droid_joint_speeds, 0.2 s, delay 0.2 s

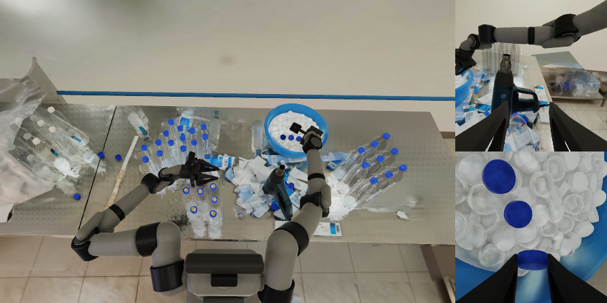R joints -46 30 -21 -53 -27 24 -51, 650 -413 118, 49 -11 -87, 71 -52 47, 28. L joints -21 74 -33 -128 66 -7 -58, 367 36 292, -7 -100 4, -99 8 12, 39. Camera -90 3 1229, 51 -1 -86, 1 -100 2

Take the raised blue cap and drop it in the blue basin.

[-0.01, -0.19, 0.26, 0.27, -0.29, -0.18, 0.01, 0.81, 0.00, 0.00, 0.00, 0.00, 0.00, 0.00, 0.00, 0.56]
